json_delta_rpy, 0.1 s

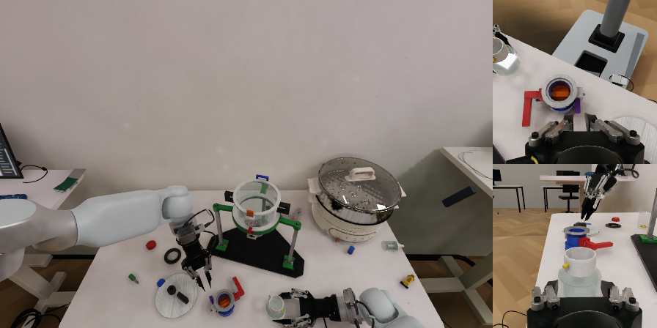R 362 -88 17, 7 94 -33, 100 -8 -1, 63. L 401 127 76, -41 -25 -88, -49 87 -2, 18. Camera 100 -9 833, 76 2 -65, 2 -100 -1

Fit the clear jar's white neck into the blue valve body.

{"right": {"grip": 0.25}, "left": {"position": {"x": -1.5, "y": -3.5, "z": 0.7}, "rotation": {"roll": 1.9, "pitch": -1.8, "yaw": 2.4}, "grip": 0.65}}
